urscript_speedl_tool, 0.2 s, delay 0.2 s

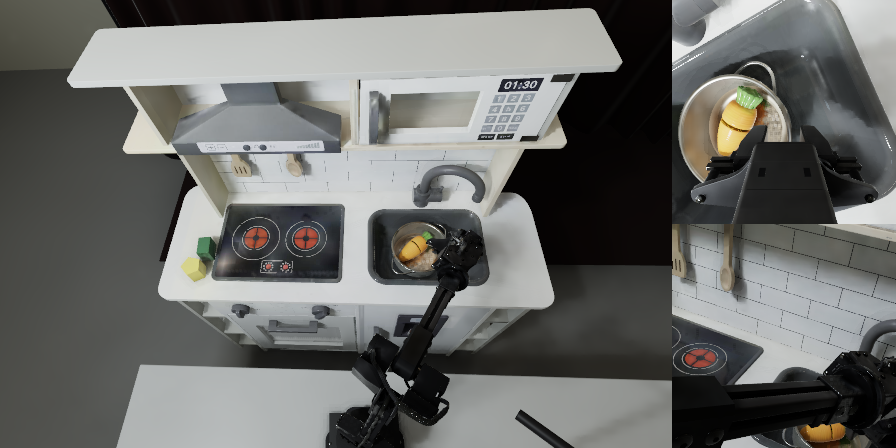R 182 709 336, 1 91 40, 88 18 -43, 28. Camera 775, -6 86 50, 100 7 0

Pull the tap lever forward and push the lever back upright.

speedl(in_tool([0.094, -0.042, -0.024, -0.02, 0.64, -0.36]), a=5)
rq_move(163)
